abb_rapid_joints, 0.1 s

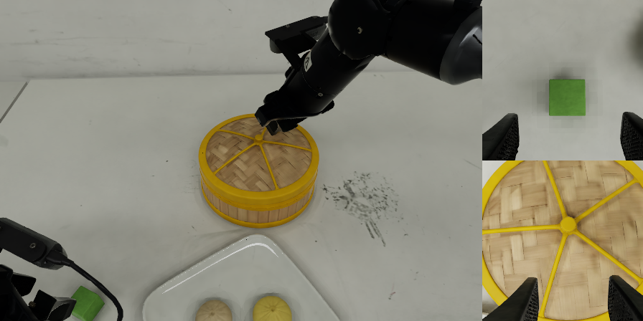R joints 32 111 -102 -1 57 0, 414 -21 194, 39 26 -88, 56 -83 0, 39. L joints 22 53 -23 -32 48 68, 192 288 108, 45 -22 -87, -44 -90 0, 60. Camera 14 47 526, 69 -1 -72, -2 -100 -1
T_ROB_R: MoveAbsJ [32.4,111.1,-102.4,-0.6,56.9,0.3], vmax, fine, tool0;
T_ROB_R: g_MoveTo 39.3;
T_ROB_L: MoveAbsJ [22.2,52.9,-23.3,-31.7,48.4,67.8], vmax, fine, tool0;
T_ROB_L: g_MoveTo 59.6;

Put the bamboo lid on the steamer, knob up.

Stop;
